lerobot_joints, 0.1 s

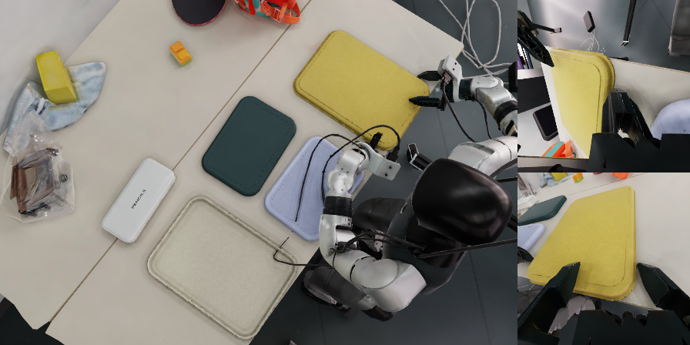R joints 30 -53 -18 24 61 -3 55, 151 -366 22, 83 28 -49, 15 -94 -29, 83. L joints -49 -3 -52 18 51 -24 -59, 165 -165 12, -13 -61 -78, -12 79 -59, 0. Camera 193 290 1217, 14 -19 -97, -82 -57 0
{"right_j1.pos": 30.4, "right_j2.pos": -52.6, "right_j3.pos": -18.3, "right_j4.pos": 23.8, "right_j5.pos": 61.3, "right_j6.pos": -2.9, "right_j7.pos": 55.1, "right_grip.pos": 100, "left_j1.pos": -48.9, "left_j2.pos": -2.6, "left_j3.pos": -52.5, "left_j4.pos": 17.7, "left_j5.pos": 50.5, "left_j6.pos": -24.0, "left_j7.pos": -58.8, "left_grip.pos": 0}

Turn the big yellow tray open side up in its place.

{"right_j1.pos": 35.6, "right_j2.pos": -48.9, "right_j3.pos": -21.1, "right_j4.pos": 14.8, "right_j5.pos": 60.9, "right_j6.pos": -9.3, "right_j7.pos": 54.3, "right_grip.pos": 100, "left_j1.pos": -49.7, "left_j2.pos": -3.7, "left_j3.pos": -52.0, "left_j4.pos": 18.6, "left_j5.pos": 50.6, "left_j6.pos": -24.9, "left_j7.pos": -56.6, "left_grip.pos": 0}
